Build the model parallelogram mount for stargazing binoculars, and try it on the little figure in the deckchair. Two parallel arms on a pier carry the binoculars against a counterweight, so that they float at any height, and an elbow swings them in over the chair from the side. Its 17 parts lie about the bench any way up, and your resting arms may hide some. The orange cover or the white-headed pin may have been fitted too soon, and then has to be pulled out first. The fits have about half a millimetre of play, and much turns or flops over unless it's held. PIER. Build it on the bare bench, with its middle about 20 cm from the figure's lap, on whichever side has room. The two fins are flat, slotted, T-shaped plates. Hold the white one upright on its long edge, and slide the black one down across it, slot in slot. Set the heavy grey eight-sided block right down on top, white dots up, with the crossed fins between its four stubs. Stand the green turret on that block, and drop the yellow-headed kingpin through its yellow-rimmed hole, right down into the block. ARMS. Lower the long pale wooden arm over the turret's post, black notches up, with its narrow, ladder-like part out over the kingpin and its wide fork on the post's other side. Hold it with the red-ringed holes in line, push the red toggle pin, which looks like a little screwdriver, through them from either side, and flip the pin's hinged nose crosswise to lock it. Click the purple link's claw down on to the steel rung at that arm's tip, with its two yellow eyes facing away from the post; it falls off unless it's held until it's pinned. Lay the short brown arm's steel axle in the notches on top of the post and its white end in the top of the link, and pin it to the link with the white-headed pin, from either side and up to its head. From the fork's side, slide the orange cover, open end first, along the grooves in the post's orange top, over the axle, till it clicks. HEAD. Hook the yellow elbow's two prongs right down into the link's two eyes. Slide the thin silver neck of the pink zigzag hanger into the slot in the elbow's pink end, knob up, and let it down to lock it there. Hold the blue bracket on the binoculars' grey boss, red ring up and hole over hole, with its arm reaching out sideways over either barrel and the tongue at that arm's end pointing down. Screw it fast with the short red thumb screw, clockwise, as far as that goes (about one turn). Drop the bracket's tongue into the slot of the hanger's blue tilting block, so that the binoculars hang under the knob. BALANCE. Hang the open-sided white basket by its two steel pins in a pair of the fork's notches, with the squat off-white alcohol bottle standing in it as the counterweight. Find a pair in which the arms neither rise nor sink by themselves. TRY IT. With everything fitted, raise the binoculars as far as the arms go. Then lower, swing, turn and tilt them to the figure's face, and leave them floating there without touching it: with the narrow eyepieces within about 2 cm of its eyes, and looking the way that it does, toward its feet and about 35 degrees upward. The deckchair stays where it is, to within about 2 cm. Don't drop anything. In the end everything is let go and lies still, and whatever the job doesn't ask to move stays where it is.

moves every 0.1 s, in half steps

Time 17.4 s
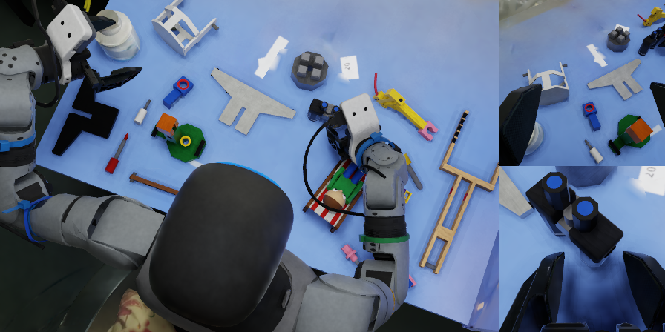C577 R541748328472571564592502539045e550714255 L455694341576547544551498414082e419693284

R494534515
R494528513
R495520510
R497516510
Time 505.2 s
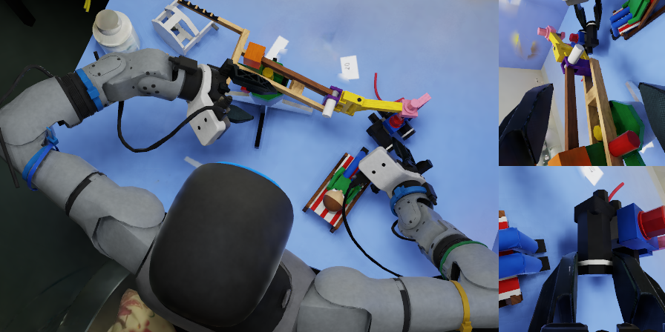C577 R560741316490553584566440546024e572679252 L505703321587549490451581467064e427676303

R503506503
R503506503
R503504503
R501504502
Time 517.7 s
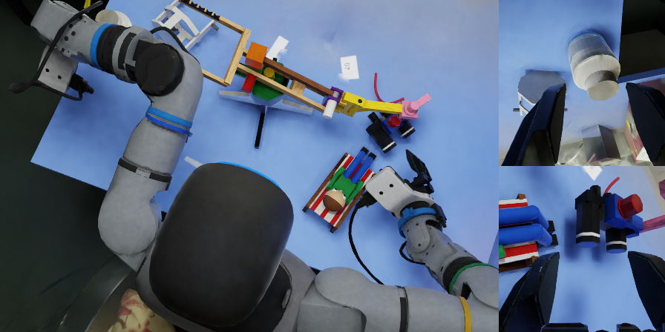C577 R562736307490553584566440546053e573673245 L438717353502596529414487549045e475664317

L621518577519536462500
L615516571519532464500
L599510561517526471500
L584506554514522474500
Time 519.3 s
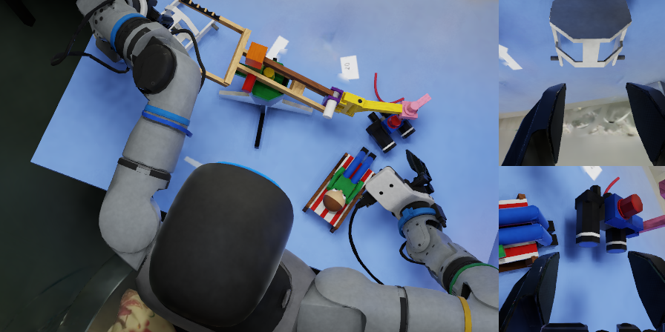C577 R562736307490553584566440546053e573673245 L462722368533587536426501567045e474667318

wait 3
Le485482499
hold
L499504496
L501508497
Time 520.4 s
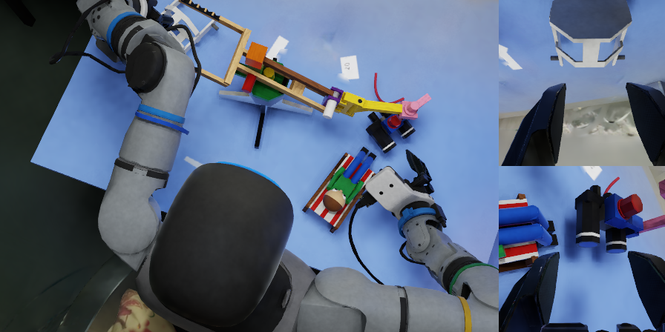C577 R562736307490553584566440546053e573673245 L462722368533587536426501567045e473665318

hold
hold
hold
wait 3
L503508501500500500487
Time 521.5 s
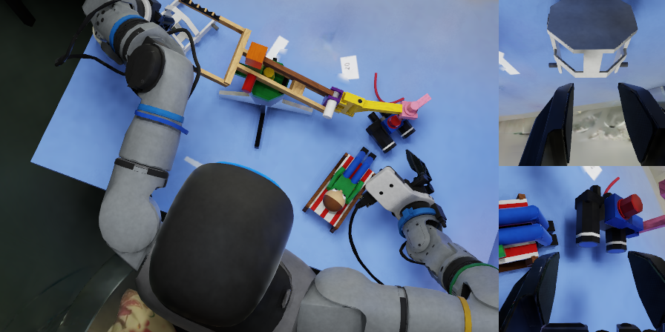C577 R562736307490553584566440546053e573673245 L463727369534587536426501567033e472669319

L517540513e508550504
L513530513
L506520513
L505516509
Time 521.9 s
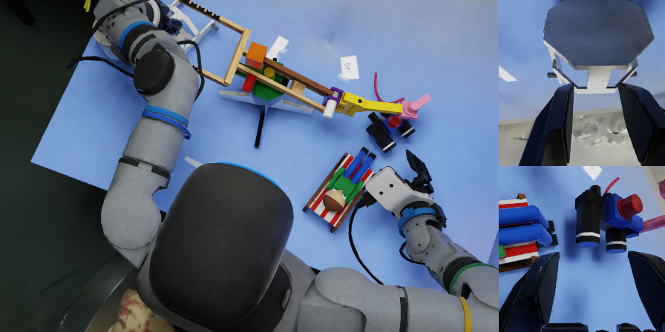C577 R562736307490553584566440546053e573673245 L466732371534587536427501568033e473675319

L504516505
L503510501
L500508500e502516499
L497504499e502514499
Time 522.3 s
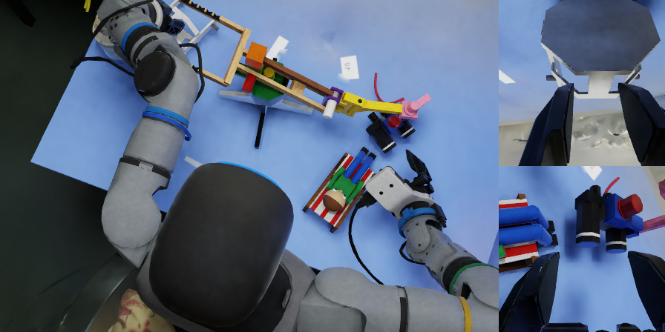C577 R562736307490553584566440546053e573673245 L466734371534587536427501568033e473677319

L496502501
hold
hold
L497502499
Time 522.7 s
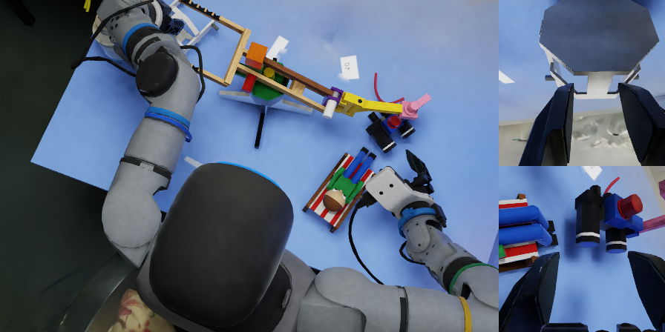C577 R562736307490553584566440546053e573673245 L466734372534587536426501568033e473678319

hold
hold
hold
hold
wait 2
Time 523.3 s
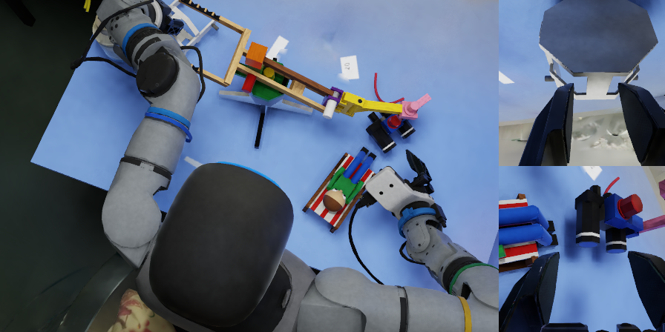C577 R562736307490553584566440546053e573673245 L466734371534587536426501568033e473678319

L499500498500502500466
L500500500500502500466
L500500500500502500480
L500500500500500500485
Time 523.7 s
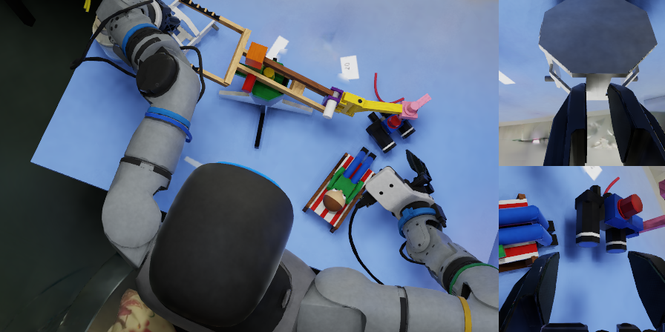C577 R562736307490553584566440546053e573673245 L466734371534587536427501568015e473678319

L500500500500500500485
L500500500500500500485
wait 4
R496490493499498504491 L500490500
R492482488499496509491 L500480500
R478460474498492520495 L498466501
R469446464499488528500 L498460501
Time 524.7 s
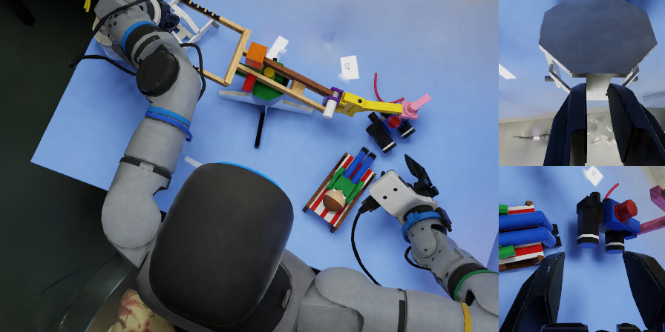C577 R561732304484553583568444548044e572669242 L466731371535586536427501568015e474676319

R458422451498486539500 L492448507505506509490
R449412443498482545500 L483440512509510520490
R445404438498482549500 L470424525519520536490
R441402440499480553500 L460414533523528547490
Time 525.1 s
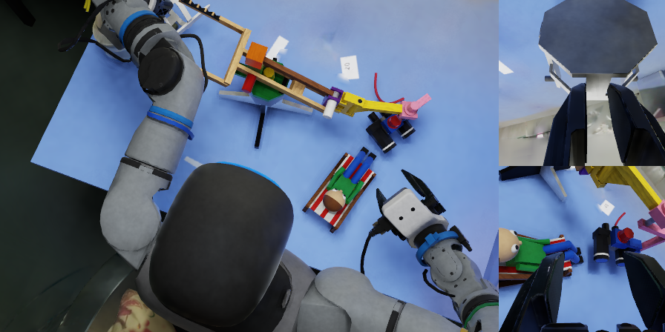C577 R554717294465549580574462556044e568659233 L463720374527588539432488573015e475671318

R450408452499480553500 L452406540528534556490
R457414462499482551500 L453402541530536562490
R470426474500484549500 L451400542530536564490
R480432484499486547500 L448398541528534564490
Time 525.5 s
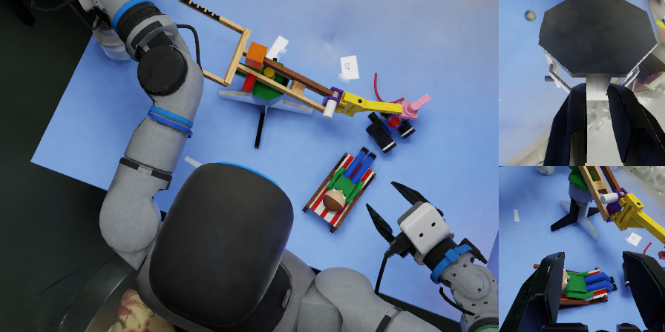C577 R547703287443536574575486565044e563653229 L455705380506587550458457580015e474667318

R489442498499486547500 L452396538525534567490
R498448507497486546500 L452394533523532568490
R505460521497486547500 L453394529520530571490
R511466532497486547500 L451394523518528572490
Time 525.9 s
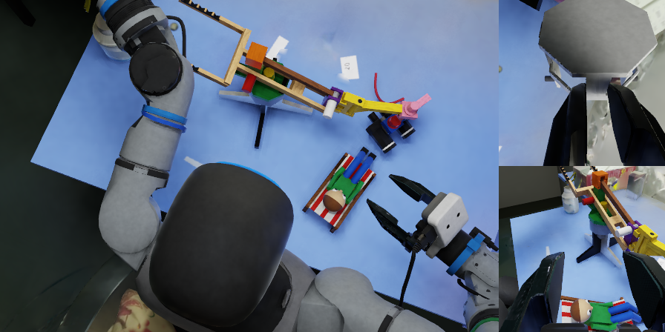C577 R545695289428519567569507572044e565655231 L447689386483578561494438578015e471664318

R519474544495486548500 L455394517515524573490
R526478550495486548500 L456396513513520574490
R525482548496488544500 L459394510513516574490
R525484542498490537500 L462394507511512576490
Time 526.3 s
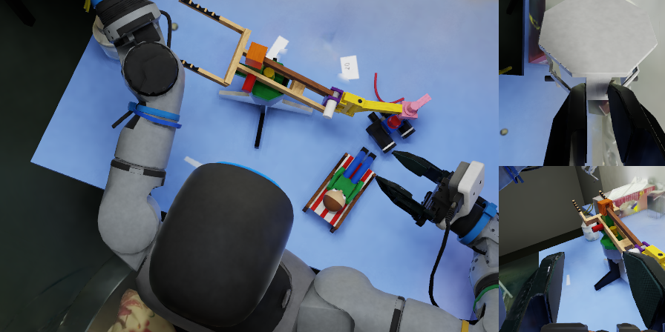C577 R547692296419499558556527578044e570663238 L440673388461561569532438572015e469662318

R522484535499492528500 L466390501511508576490
R520484533500494523500 L467390496513504576490
R514476529504494518500 L477390493515502575490
R511476526506496513500 L488390489517500574490
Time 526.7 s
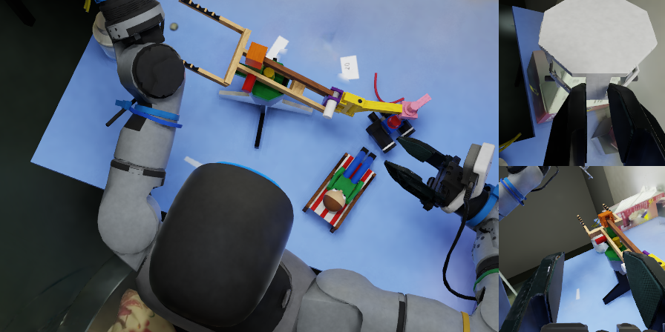C577 R549692301417489555548536580044e572669241 L436656389443535575560455566015e470661317

R509484514504498507500 L502396487519500574490
R507488508 L514396485521500573490
R506490504 L528400482525502572490
R503492503 L539400478528502569490
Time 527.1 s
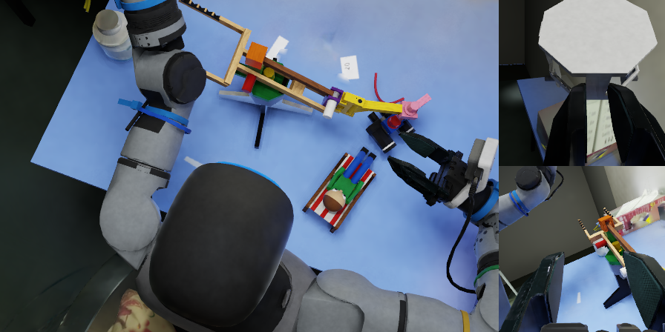C577 R550691302417487554547537580044e572671242 L440642388438501579577479560015e474666318

R503492503e499514492 L553414476530506564490
R503492503e501516489 L560422471531508559490
R501492504 L573436467530514557490
R499490504 L583444463531518555490
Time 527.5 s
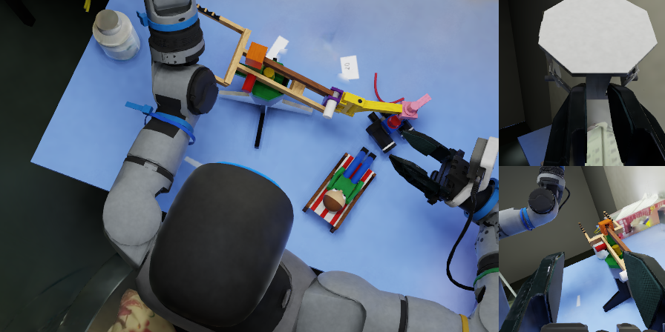C577 R550690302417486554547536581044e572673241 L452634386451471582585501552015e477677318

L600460457531524555490
R502504499 L612470451531528555490
L621484446531532553490
Re499518490 L622490443529534549490
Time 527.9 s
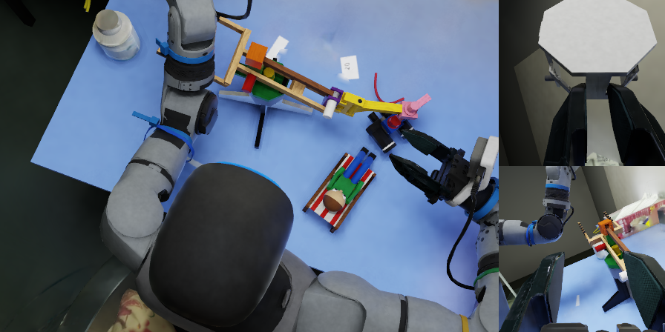C577 R550690302417486555547536580044e572673241 L472635382480449584589526537015e477691315

Re498520488 L615504442527536542490
L606512438524538538490
R499490503 L597524431520540533490
L592532424517542530490
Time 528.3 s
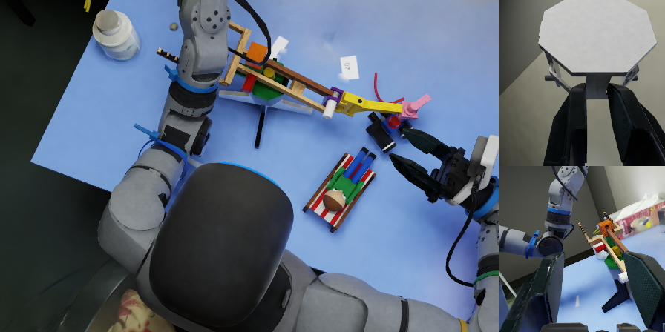C577 R550689303417486554547535581044e572675240 L491642373514442580587546519015e474702310

R501506497 L585542416515544526490
L580548411512546523490
Re499518490 L571554406509548520490
Re499520490 L566556403506548519490
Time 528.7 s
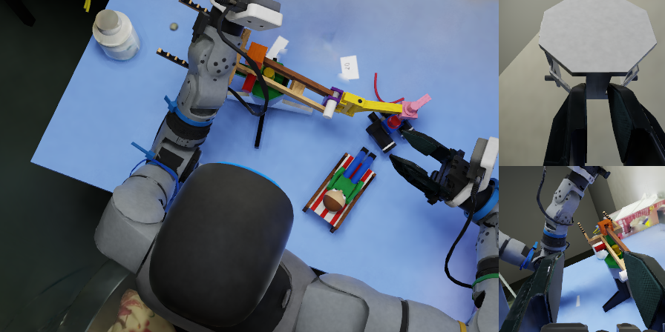C577 R550690302417486555547537580044e572676239 L507656360546446571579561495015e469713303

L557560402503548516490
R501494502 L551562402503546514490
L547566402500546513490
L544566400500546513490
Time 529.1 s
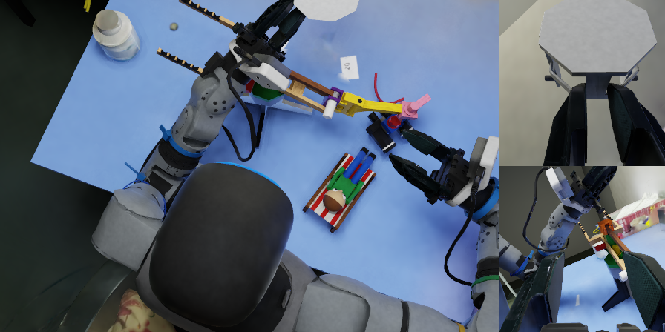C577 R550690302417486554547536581044e572677238 L518672345570456556566569472015e463720293

L543566403500546513490
Re497518492 L541566404499546511490
Re497520492 L539562411499542509490
L536564420497538510490
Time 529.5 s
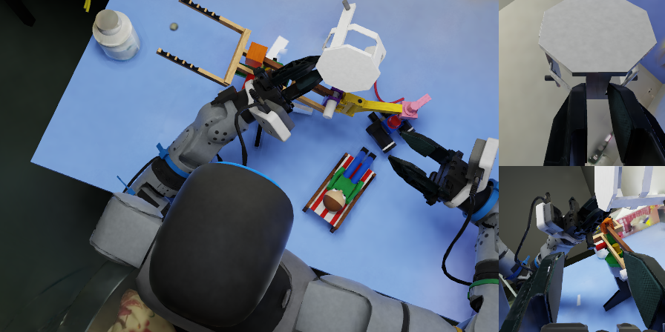C577 R550690302417486555547536580044e571679237 L527686329587466536548574453015e457722286

R501494502 L528550433498532507490
L522540446498526505490
L513522464498516501490
L504512475497510499490
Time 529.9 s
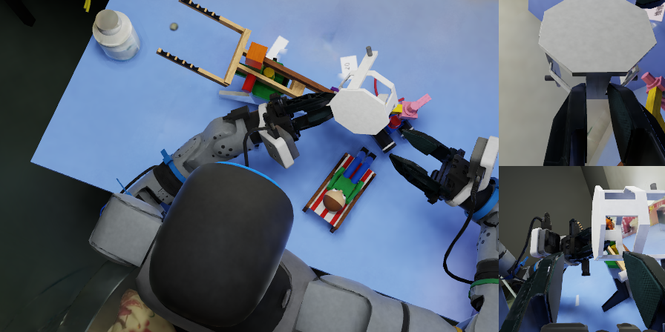C577 R550690302417486555547536581044e571680237 L532695319593472522535575445015e455723284

Re499514496 L497498491
Re499514496 L493490498
L491486503
L489486504502498495490
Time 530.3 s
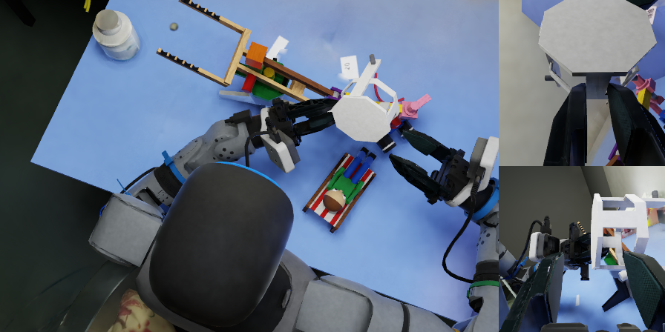C577 R550690302417486555547536581044e571681237 L533697318594473520534575443015e455723284

L489484506502498495490
L489484506502498495490
L490486508502496495490
L493488504
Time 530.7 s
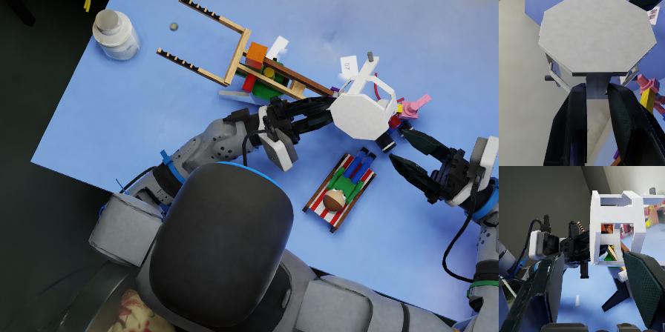C577 R550690302417486555547536581044e571681237 L532695318594472520535575444015e455723284

L496494501
L498496501
hold
hold
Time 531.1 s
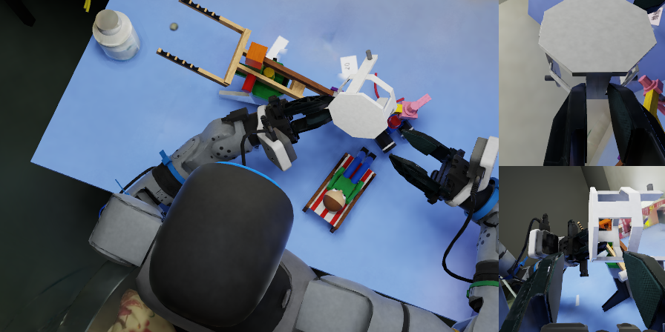C577 R550690302417486555547536581044e571681237 L531695318593471521536575445015e455723284

hold
hold
R496500506501500502476
R489500510501500502476
R479498518501498502487
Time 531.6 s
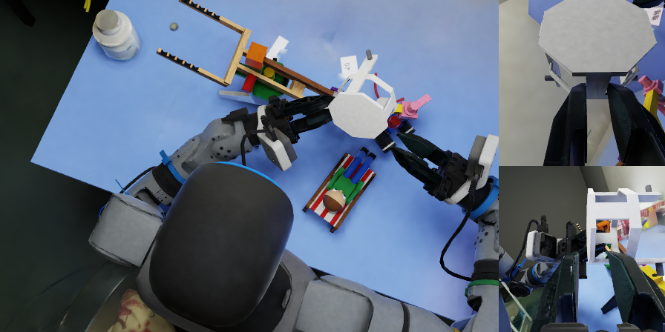C577 R550690304418485555547536580022e571682237 L531695318593471521536575445015e455723284

R471498520
R469498521
R470498517
R473496514
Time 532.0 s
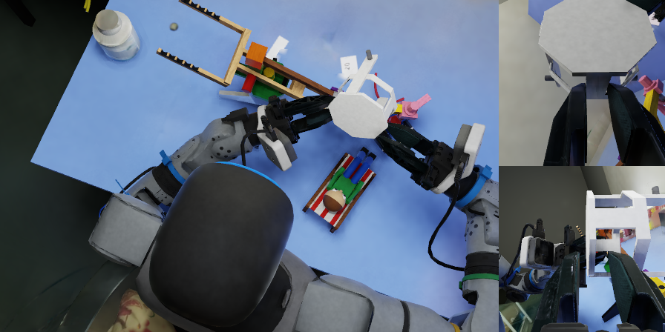C577 R545689307418485555547536581021e571683239 L531695318593471521536575445015e455723284

R477496512
R482496508
R486498507e499514503
R491498503e498512501
